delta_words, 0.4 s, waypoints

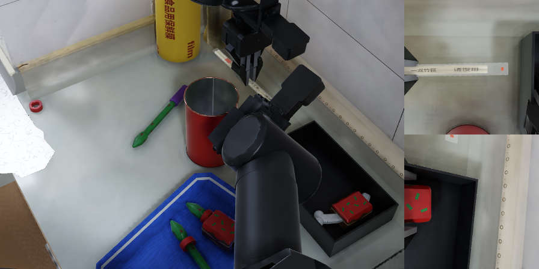R 152 801 628, 45 82 36, 63 0 -78, 53. L 83 763 802, 1 100 -3, -83 -1 -56, 9. Camera 829, 0 76 65, 100 0 0

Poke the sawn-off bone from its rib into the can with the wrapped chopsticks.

R right 3 down 5 away 2 tipaway 0 close 42 L right 1 up 4 away 2 tipaway 0 close 9
